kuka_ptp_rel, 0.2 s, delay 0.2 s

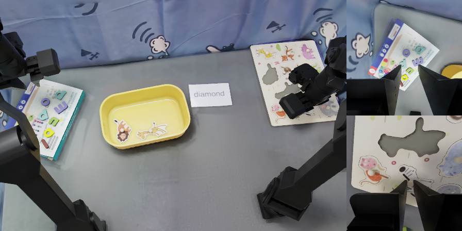R joints -34 105 62 -48 0 -51, 253 -400 19, 0 0 -100, 30 -95 0, 10. L joints 16 117 108 -80 0 7, 377 335 140, 1 1 -100, 14 -99 0, 30. Camera -22 42 784, 37 -7 -93, -16 -99 1

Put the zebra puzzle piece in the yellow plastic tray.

R: PTP_REL {A1 0.10, A2 -0.89, A3 0.88, A4 -1.84, A5 0.00, A6 0.10}
R: GRIP(0.0)
L: GRIP(29.7)
